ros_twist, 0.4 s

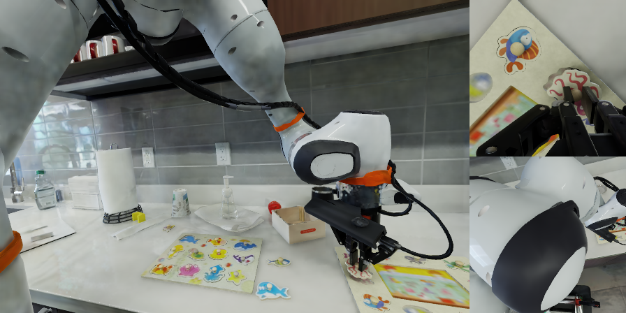R 478 -360 42, 19 0 -98, 56 82 11, 13. Camera -8 -313 352, 88 46 -11, 46 -89 -7

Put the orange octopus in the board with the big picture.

twist: {linear: {x: 0.001, y: 0.000, z: -0.001}, angular: {x: 0.00, y: 0.00, z: 0.00}}
gripper: {position: 0.000}
